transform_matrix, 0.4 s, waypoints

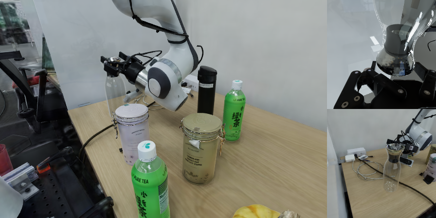R 458 271 270, -22 89 39, -97 -24 0, 88. Camera 126 -414 394, 58 68 -44, 74 -67 -5
matrix: -0.099 -0.970 -0.224 0.458 0.381 -0.244 0.892 0.271 -0.919 0.003 0.394 0.270; gripper: 0.088

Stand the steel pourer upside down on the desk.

matrix: -0.093 -0.973 -0.213 0.456 0.363 -0.233 0.902 0.282 -0.927 0.006 0.375 0.266
